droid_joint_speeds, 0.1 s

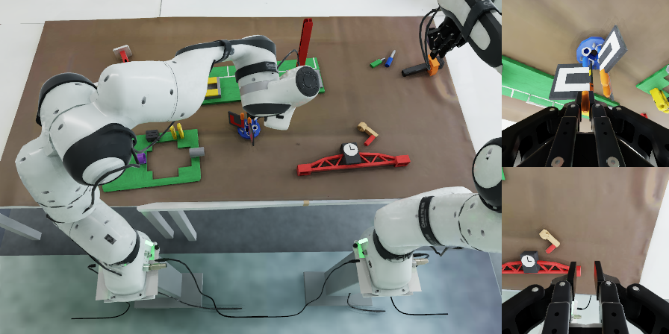R joints 14 -22 -23 -119 -9 99 -9, 443 -509 319, 0 0 -100, 8 -100 0, 22. L joints -41 8 -23 -115 36 114 62, 387 -9 150, 39 31 -87, -63 78 -1, 11. Camera -249 16 1089, 42 0 -91, -2 -100 -1

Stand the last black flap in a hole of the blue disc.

[0.00, 0.00, 0.00, 0.00, 0.00, 0.00, 0.00, 0.74, 0.01, 0.02, 0.00, -0.01, 0.02, 0.02, -0.02, 1.00]
